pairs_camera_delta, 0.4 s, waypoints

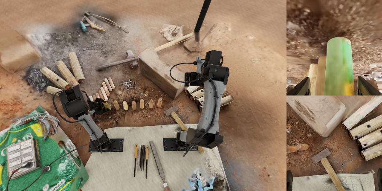R 275 -75 785, 1 2 100, 100 1 -1, 98. L -266 85 1091, 58 14 80, -44 -77 46, 53. Camera 1064, 0 -46 -89

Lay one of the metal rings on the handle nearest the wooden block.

R: position x=+0 y=+0 z=+0 rotation rx=+0.1 ry=+0.0 rz=+0.1 | L: position x=-29 y=-16 z=-44 rotation rx=+0.8 ry=-0.1 rz=+2.4 grip=+1
